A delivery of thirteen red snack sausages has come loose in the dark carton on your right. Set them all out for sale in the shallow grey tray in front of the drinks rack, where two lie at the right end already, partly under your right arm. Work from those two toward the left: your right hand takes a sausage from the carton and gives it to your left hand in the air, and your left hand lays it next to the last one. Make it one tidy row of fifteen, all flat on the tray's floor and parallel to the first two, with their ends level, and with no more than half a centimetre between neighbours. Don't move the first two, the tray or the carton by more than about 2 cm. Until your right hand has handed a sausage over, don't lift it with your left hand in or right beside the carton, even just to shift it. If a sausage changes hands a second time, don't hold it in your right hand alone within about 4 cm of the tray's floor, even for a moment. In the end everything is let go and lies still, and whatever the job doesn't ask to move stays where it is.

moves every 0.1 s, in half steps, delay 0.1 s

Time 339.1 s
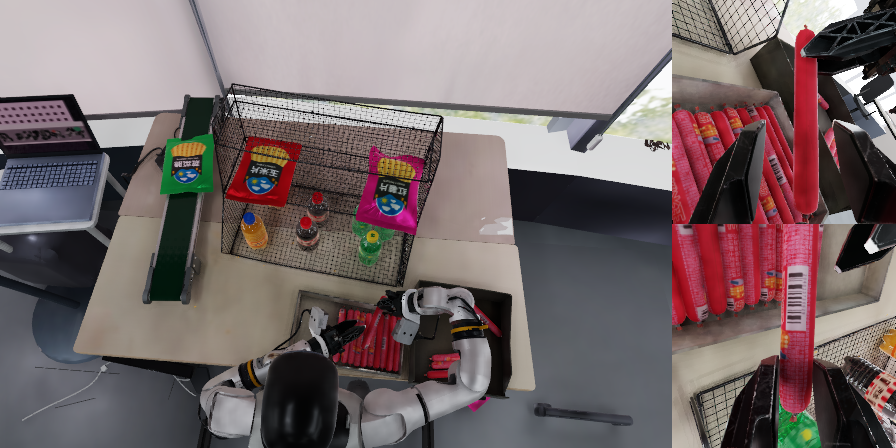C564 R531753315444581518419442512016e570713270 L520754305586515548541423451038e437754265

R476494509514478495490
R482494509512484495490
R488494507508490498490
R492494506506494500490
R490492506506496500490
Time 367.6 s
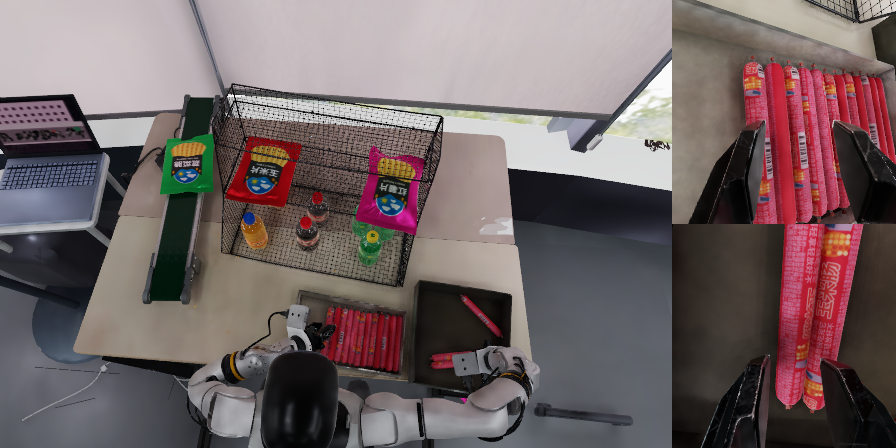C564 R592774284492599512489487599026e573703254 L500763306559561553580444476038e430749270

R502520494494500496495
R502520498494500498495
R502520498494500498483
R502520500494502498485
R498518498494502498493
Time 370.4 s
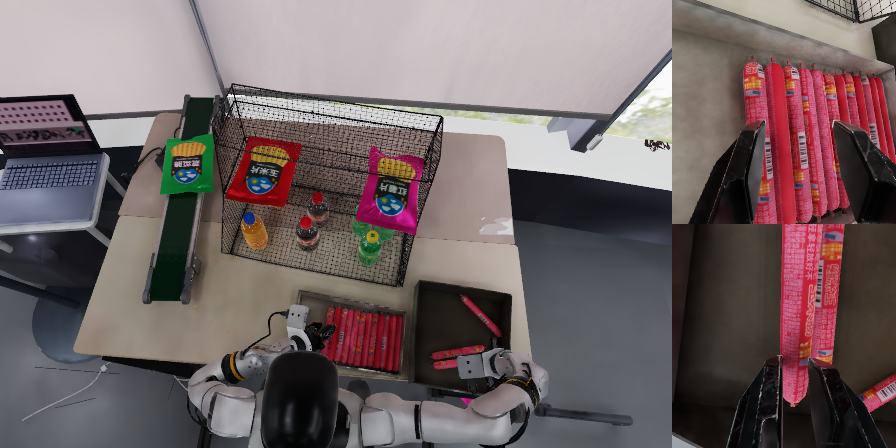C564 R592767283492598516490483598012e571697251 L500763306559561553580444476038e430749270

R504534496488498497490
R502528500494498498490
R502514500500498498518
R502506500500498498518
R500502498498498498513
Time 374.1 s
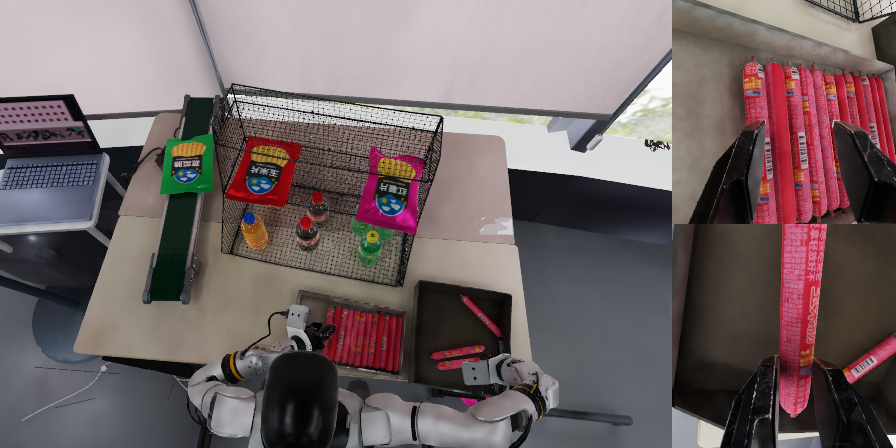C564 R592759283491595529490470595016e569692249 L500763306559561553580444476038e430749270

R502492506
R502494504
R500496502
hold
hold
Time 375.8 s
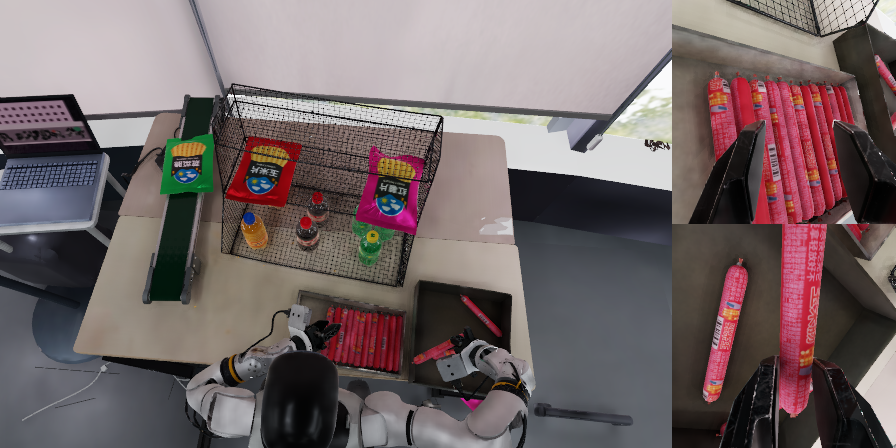C564 R574753294481588543458453578016e566686245 L504759306569548554569435468038e430750267

R442492535512472495490 L512494501506502490500
R436492539514468495490 L514494499507504488500
R440494535514470495490 L514496497506502490500
R440496535514468495490 L514496497506502490500
R434494539516466495490 L518494497505504488500
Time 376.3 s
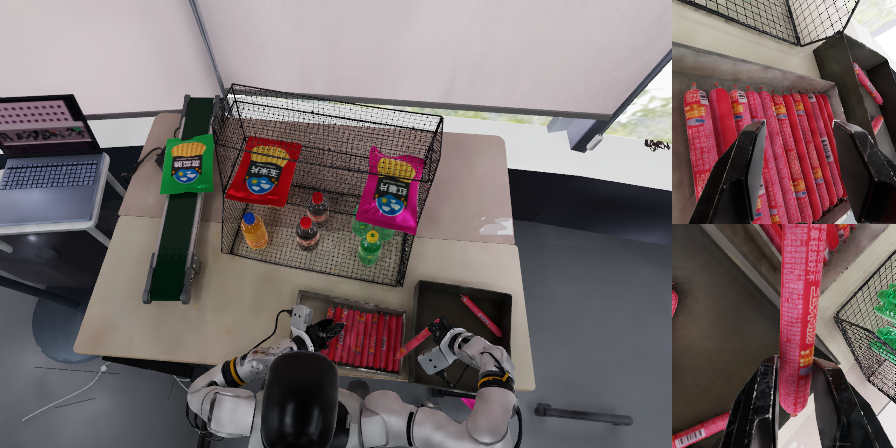C564 R561751301474585547443447563016e566687245 L507757307574539554563431464038e431751265

R440494535514470495490 L516498497506504490500
R440494535516470493490 L518498497506504490500
R434494537518466493490 L522496495507504488500
R443494531516470495490 L518498495506502490500
R443494531516470495490 L520500495506504490500
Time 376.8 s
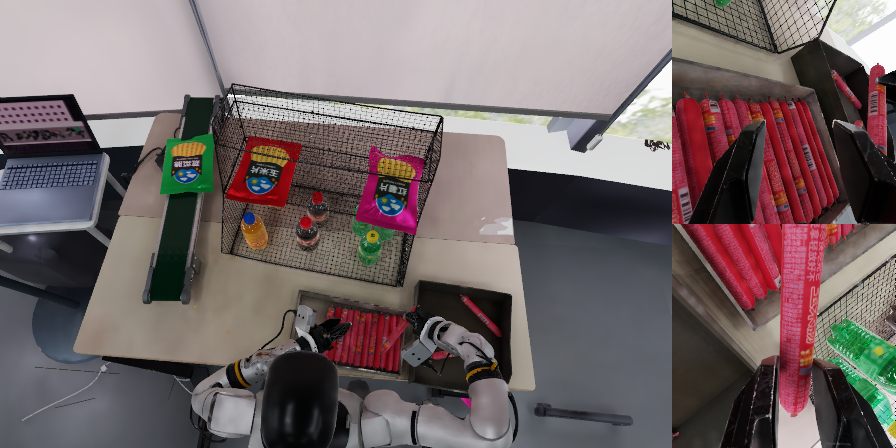C564 R548751308465580548430443544016e568691248 L511755306579530554556428459038e433752264

R441496533518468495490 L522498495506504490500
R447494528516472495490 L518500495506504492500
R459494522516474493490 L518500493506502492500
R459494520516474495490 L518500493504504490500
R457496518516472495490 L520500493504504490500
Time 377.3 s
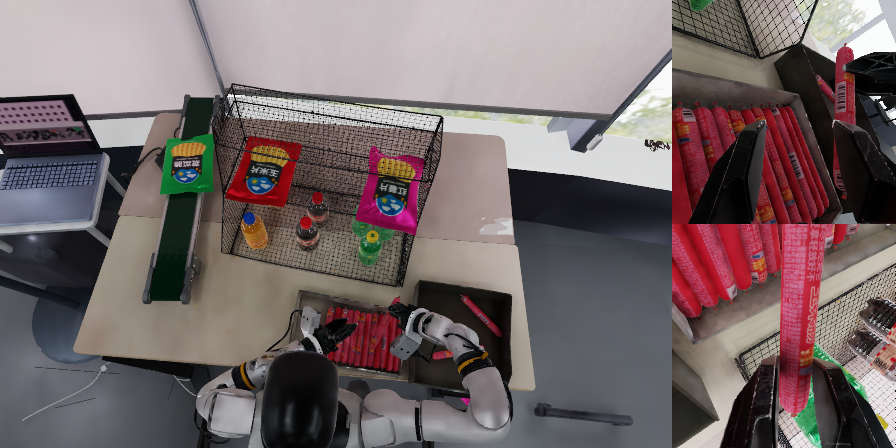C564 R538752313457577548423442525016e571696253 L515755306582522553549425455038e435754263

R467494516514478495490 L514502493504502494500
R471492513514480495490 L514500491504502494500
R472492511512482497490 L514500491502502494500
R472492509512480497490 L514500493502504494500
R474494509512482497490 L514502493502504494500
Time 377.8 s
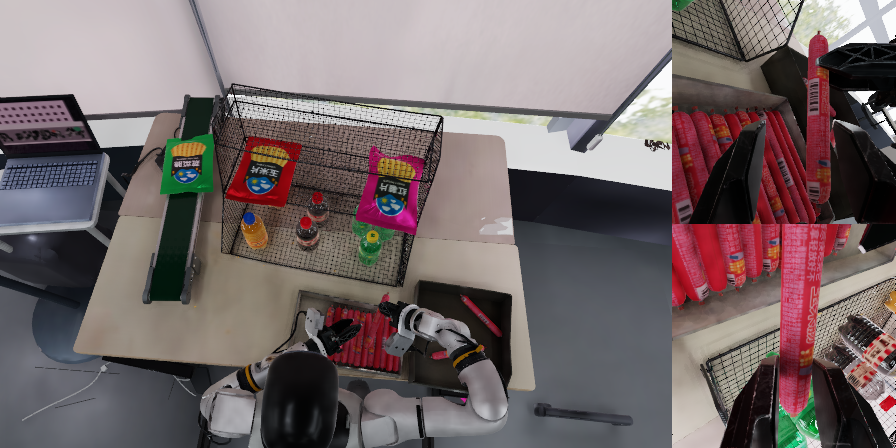C564 R532752315453575546419442511016e572699256 L518754306584516553544424452038e437755262

R476494511512482497490 L514502493504502496500
R474492511512482497490 L514500491504502494500
R480490509512486499490 L510500492
R486490507510492500490 L506500494
R490490506508494500490 L504500494
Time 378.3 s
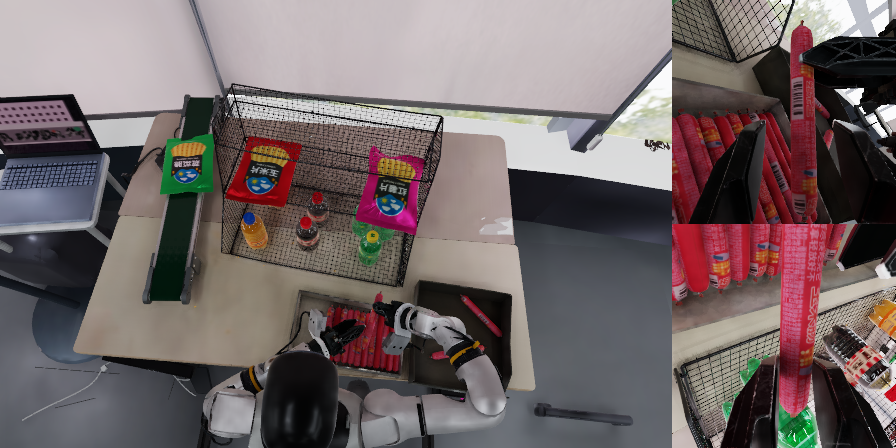C564 R529753316449573545418442502016e572701258 L520754305584512552541424451038e439756261

R490490506506494500490 L504500494
R492492504504494500490 L504500494
R490492504504494500490 L504500494
R494492506 L502500496
R496494504
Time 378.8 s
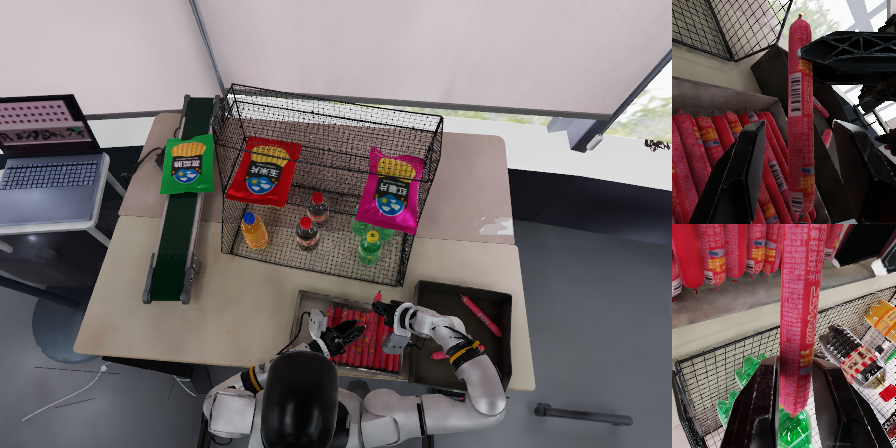C564 R529752316448573545418442499016e572701258 L520754305585512552541423450038e439756261

R498496502
hold
hold
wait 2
L510498506
L523498513
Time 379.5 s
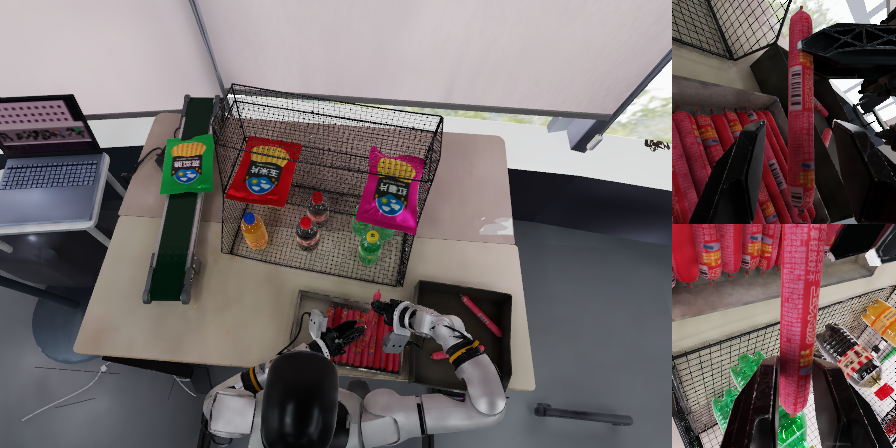C564 R528752316448572546418443498016e572702258 L520754305585511552540423450038e440756262

L531502523502502502500
L533508525
L529510521500502504490
L525508517498500504490
L514506509500500502476
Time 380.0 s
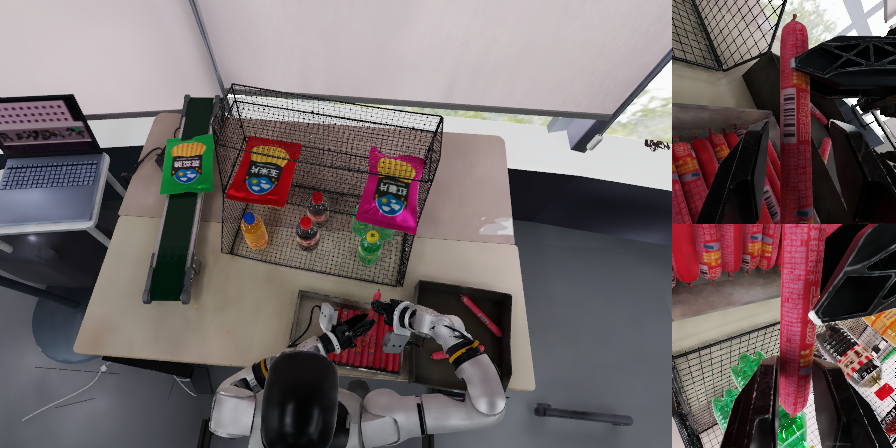C564 R528752316448572546418443498016e572702258 L527754309585511551540424449031e445757266

L506504506500500502480
L500502504500500502490
L502500502500500500494
L502500502500500500494
L500500502500500500494
R498500500500500500514
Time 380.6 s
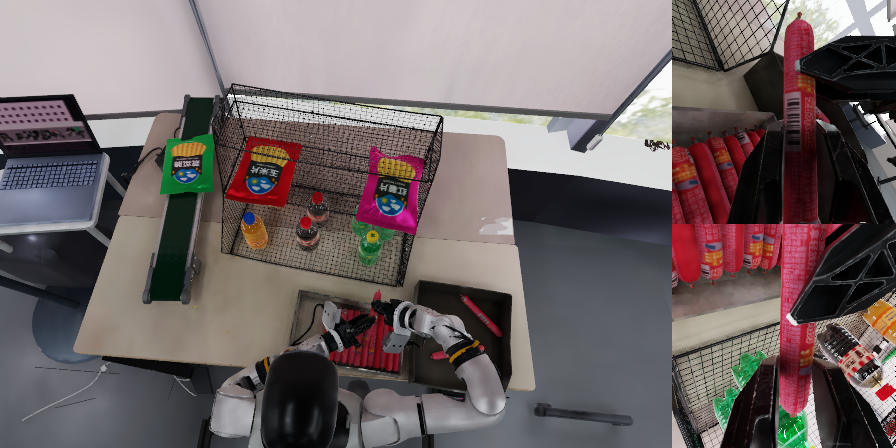C564 R528752316449573546418443498016e572702258 L528755310585511551541424450015e447757267

R498500500500500500509
R498500500500500500505
hold
hold
hold
R514488491498504500511
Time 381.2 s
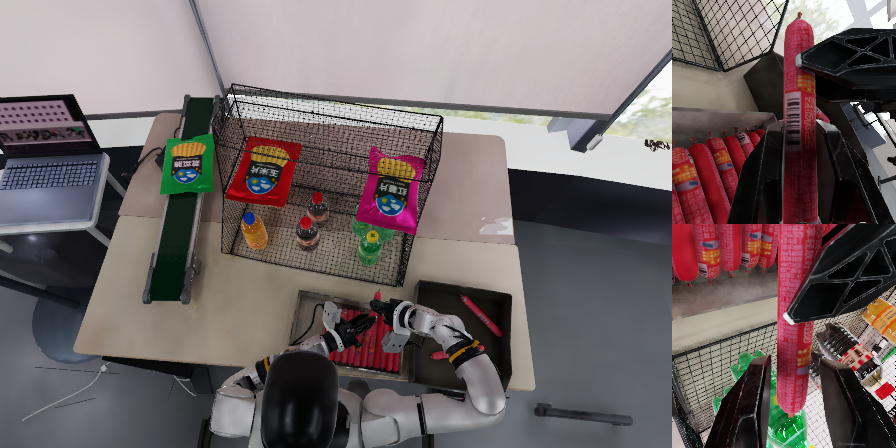C564 R528752316448572546418443498025e572701258 L528755310585511551541424449015e447757267

R525476483498508500511
R537478478492520498507 L484502501498498508490
R541488480486530499500 L466506500497494514490
R547498480482536499500 L444508497493492524504
R555504477480538499500 L430512497489488529500
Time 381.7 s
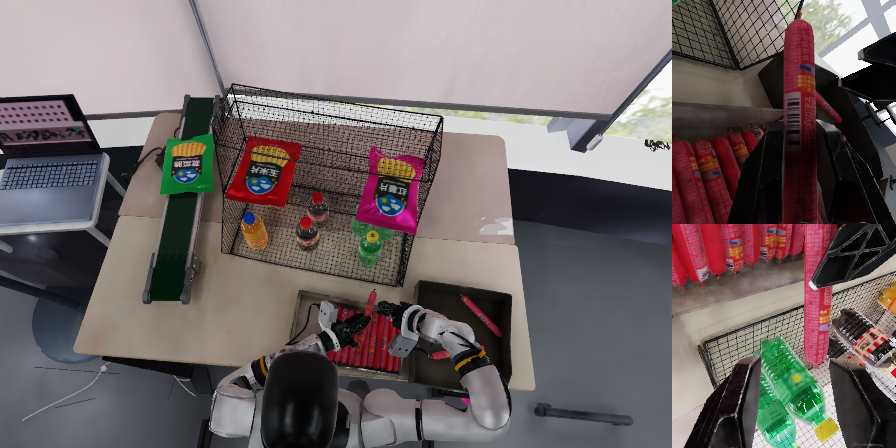C564 R535747314456575549418445512036e571695252 L524756310583518553547427451015e444756267

R539508484486526501500 L452506496491492520490
R543510482486528501500 L452508494491492520490
R557512479484534499500 L442514495489488527504
R575514473482540497500 L430520495488486535500
R579518472482540497500 L434520493486486535490
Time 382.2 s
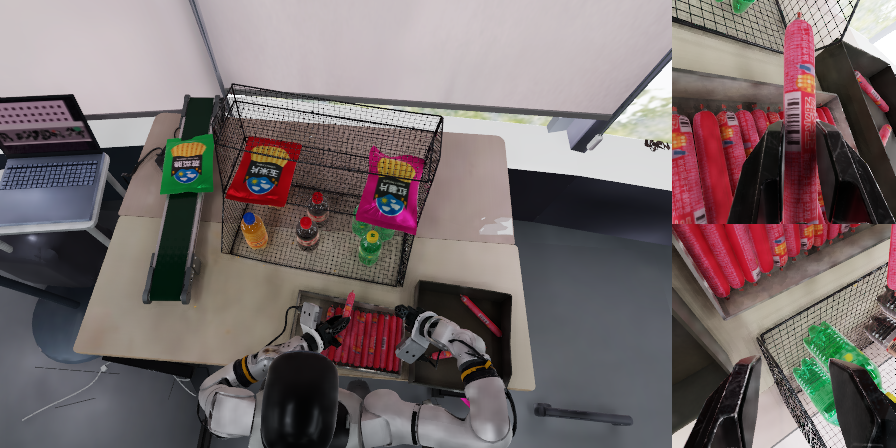C564 R546748310469581550423448536036e568690247 L510759310572539558566436461015e436753267

R583522470480542497500 L438522495486486537490
R585522468480542497500 L444522495488486537504
R557516477486528499500 L464514496491490522500
R559518475486528499500 L468518495491490522490
R569522471484532499500 L466522498491488528490
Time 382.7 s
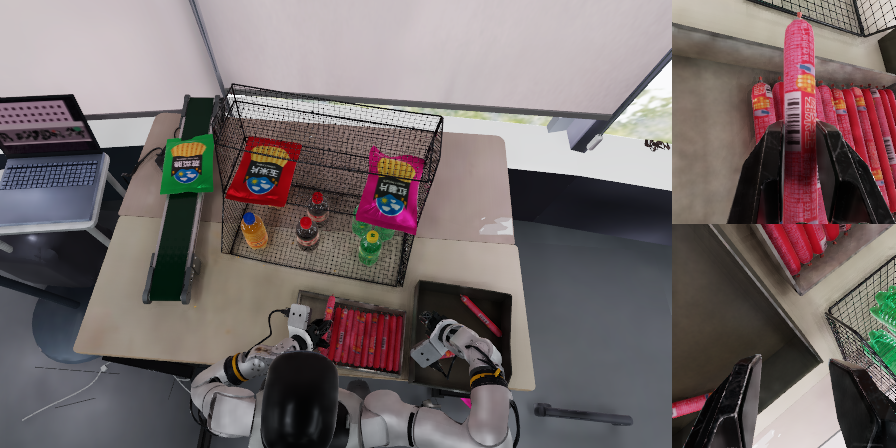C564 R560750305483587547435454560036e566687245 L499763309554559560583452473015e432750269

R557518473486528497500 L474516497493492522504
R561518473486530497500 L480518493491492522500
R571524469484534497500 L480522493489488527490
R559520475488526497500 L484518495491492522490
R559522473486528497500 L486532495493494518504
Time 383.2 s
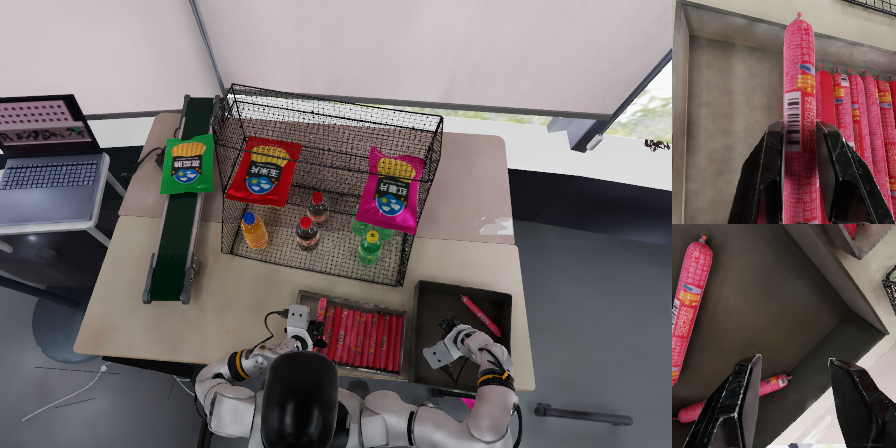C564 R572754301494591542449461576036e566688246 L494766308537571560592466482015e434751271

R565524469484532497500 L490540494495496514500
R555520473486528497500 L492534496496496510490
R553518474488526497500 L496526498500496506490
R549520474488526497500 L500524500500498502504
R551522474488526497500 L500524500e496500496
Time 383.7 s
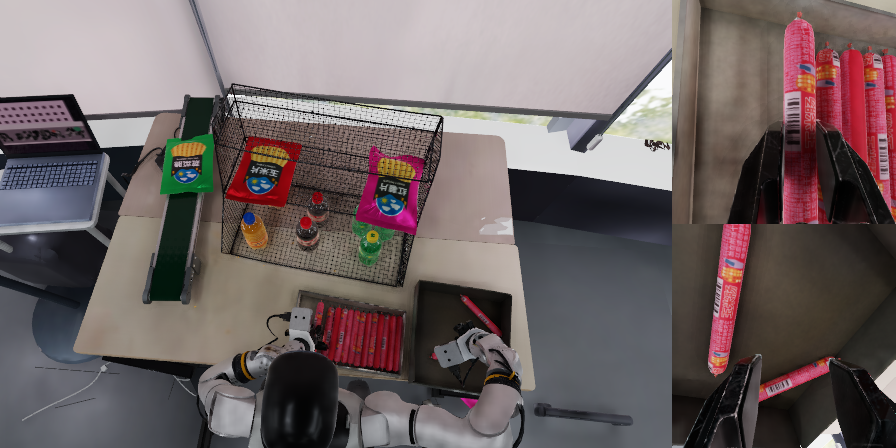C564 R582758298501594535463468587036e568689247 L493772307531575558595473485015e436752271

R539514478490520496500 L500516500500498500490e496498500
R535512478490518496500 L500512498
R531512479490516496500 L500510500500500500504
R529514481490516496500 L498510500
R527512481492514496500 L498510500500498502490
